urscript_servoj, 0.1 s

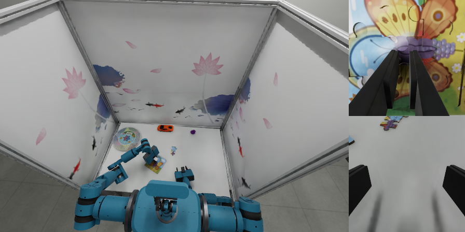R joints 115 -88 2 110 -24 -94 -109, 374 -73 59, 76 19 -63, 25 -97 1, 72. L joints -120 -85 144 -97 -42 103 58, 431 173 20, -13 -22 -97, -86 51 0, 10. Camera -83 -29 1294, 65 4 -76, 8 -100 1
servoj([2.0048, -1.5407, 0.0381, 1.9130, -0.4256, -1.6477, -1.8981]) # right
rq_move(0) # right
servoj([-2.1027, -1.4820, 2.5098, -1.7000, -0.7377, 1.7933, 1.0038]) # left
rq_move(219) # left

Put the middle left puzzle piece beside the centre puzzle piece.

servoj([-2.1132, -1.4830, 2.5050, -1.7114, -0.7508, 1.8041, 0.9987]) # left
rq_move(249) # left
